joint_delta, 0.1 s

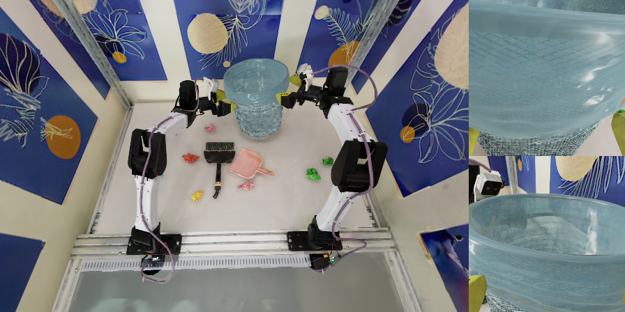R joints -6 109 95 -7 -61 -21, 519 -208 300, 53 82 -19, 84 -54 3, 96. L joints -15 131 103 17 58 -8, 541 5 220, 28 -95 -11, -91 -30 30, 97. Camera -108 -5 846, 51 0 -86, -2 -100 -1

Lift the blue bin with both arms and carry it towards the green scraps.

R467552543480405479501 L496497505534506506500
